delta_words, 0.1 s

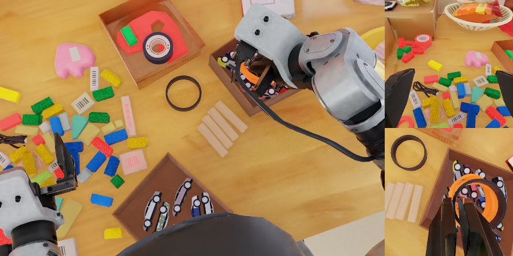R 90 645 240, -44 86 27, 56 2 83, 4. L -211 600 112, -26 28 92, 96 1 27, 82. Camera 730, 0 97 23, 100 0 0

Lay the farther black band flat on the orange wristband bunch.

R left 1 down 4 away 5 tipaway 1 close 4 L right 0
